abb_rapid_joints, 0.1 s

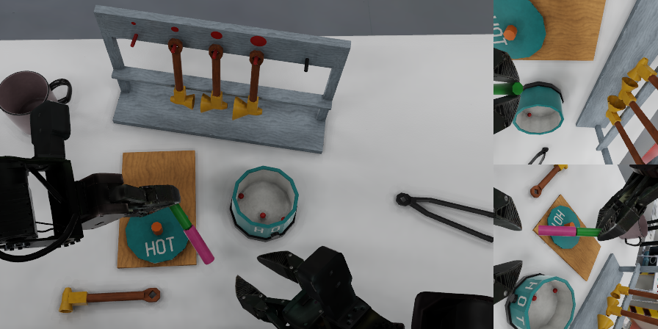R joints -17 -63 60 -137 -60 25 -28, 319 -33 98, 54 57 -61, 66 -74 -11, 40. L joints -32 57 -46 -108 133 37 37, 419 86 123, 28 -62 -74, 5 -76 65, 15. Camera 147 2 865, 41 -4 -91, -2 -100 3
T_ROB_R: MoveAbsJ [-17.1,-62.7,60.0,-137.3,-60.4,24.9,-28.1], vmax, fine, tool0;
T_ROB_R: g_MoveTo 39.9;
T_ROB_L: MoveAbsJ [-32.5,56.7,-45.7,-108.0,132.5,36.7,36.9], vmax, fine, tool0;
T_ROB_L: g_MoveTo 14.8;

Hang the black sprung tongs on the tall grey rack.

T_ROB_R: MoveAbsJ [-22.3,-65.8,57.3,-137.1,-66.5,32.5,-24.9], vmax, fine, tool0;
T_ROB_R: g_MoveTo 40.1;
T_ROB_L: MoveAbsJ [-34.1,59.0,-44.1,-109.8,131.7,36.0,39.4], vmax, fine, tool0;
T_ROB_L: g_MoveTo 0.0;
